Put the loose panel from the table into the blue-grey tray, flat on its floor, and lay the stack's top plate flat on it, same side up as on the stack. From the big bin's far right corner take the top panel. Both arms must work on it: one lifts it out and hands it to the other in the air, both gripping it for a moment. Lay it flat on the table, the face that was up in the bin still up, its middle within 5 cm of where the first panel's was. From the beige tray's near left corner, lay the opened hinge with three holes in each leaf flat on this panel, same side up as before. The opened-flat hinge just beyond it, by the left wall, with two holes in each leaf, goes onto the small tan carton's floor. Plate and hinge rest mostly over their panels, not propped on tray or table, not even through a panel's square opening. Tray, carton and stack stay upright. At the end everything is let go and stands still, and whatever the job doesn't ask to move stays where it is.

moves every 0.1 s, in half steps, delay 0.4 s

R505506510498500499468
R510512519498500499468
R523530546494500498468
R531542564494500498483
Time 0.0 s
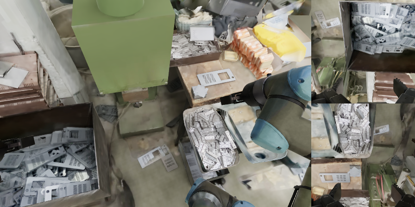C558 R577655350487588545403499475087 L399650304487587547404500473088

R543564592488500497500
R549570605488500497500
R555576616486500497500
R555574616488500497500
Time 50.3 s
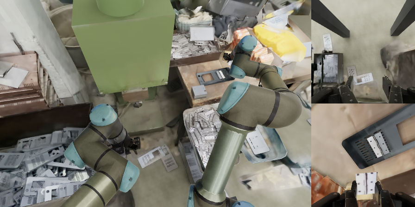C558 R626729472513587548403500525034 L478715316516598492404514476054

R516512564
R510506545
R503504519
R501502509
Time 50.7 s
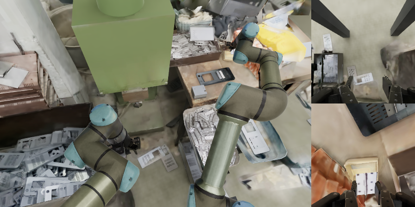C558 R634730497512587548403500524034 L478715316516598492404514476054

hold
hold
hold
R501512503503500503490
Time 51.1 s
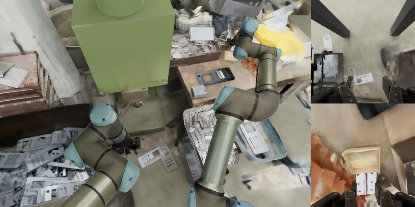C558 R636732504512587548403500524034 L478715316516598492404514476054

R502524507506502507490
R504550512510504513490
R507566516512508513490
R506570511510506513490
R504562506506504507490
R501548503
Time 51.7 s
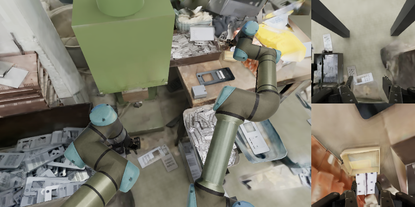C558 R636734505510586550403497524034 L478715316516598492404514476054

R502540501
R500534500
R500532500
R500528500
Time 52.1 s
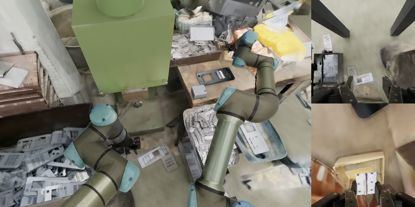C558 R637745507506583555404489527034 L478715316516598492404514476054

R500520500
R500510500
R500504500
hold
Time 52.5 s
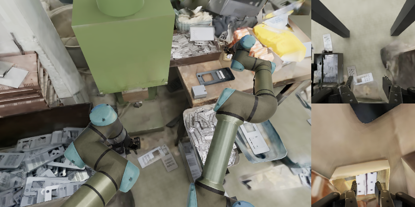C558 R637751507506583555404489527034 L478715316516598492404514476054

hold
R500502500500500500514
R500502500500500500506
R500500500500500500506
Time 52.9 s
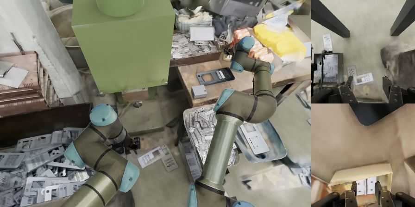C558 R637753507506583555404489527034 L478715316516598492404514476054

hold
R501484498
R500470496
R499432491
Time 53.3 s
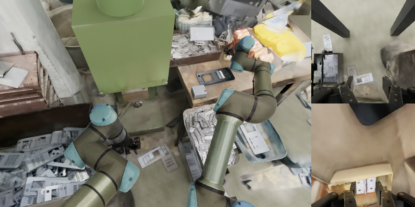C558 R637753507506583555404489527040 L478715316516598492404514476054

R499404491
R493382474
R489378457
R484386448
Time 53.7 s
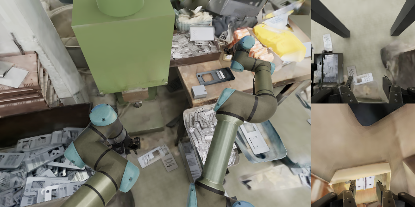C558 R637751506506584554404489527040 L478715316516598492404514476054

R486396454
R489428468
R492450476
R497474490
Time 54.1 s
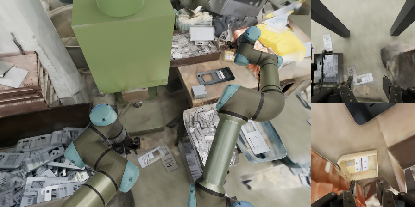C558 R635732501506584554404489527040 L478715316516598492404514476054

R500486496
R502492501
R502492501
R502492501
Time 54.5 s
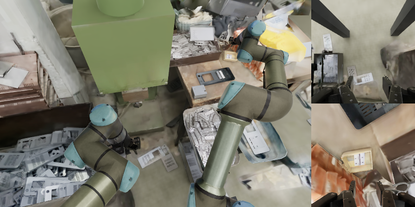C558 R633721495506584555404489527040 L478715316516598492404514476054

R502492501
R502494501
R500496500
hold
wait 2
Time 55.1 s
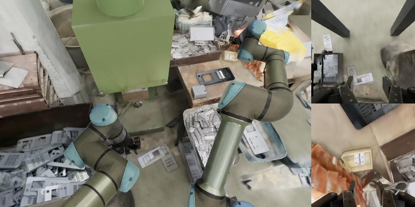C558 R633720495506584555404489527040 L478715316516598492404514476054

hold
hold
hold
hold
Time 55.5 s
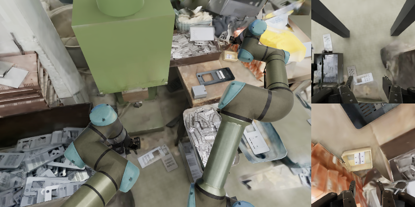C558 R633719495506583555404489527040 L478715316516598492404514476054

hold
hold
hold
hold
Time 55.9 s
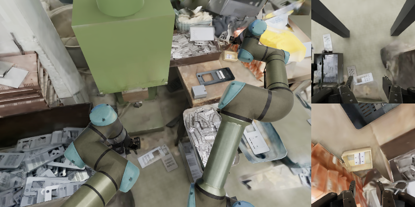C558 R633720495506583555404489527040 L478715316516598492404514476054

hold
hold
hold
hold
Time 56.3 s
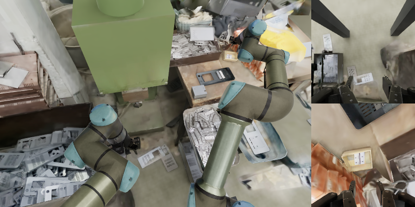C558 R633720495506583555404489527040 L478715316516598492404514476054

done
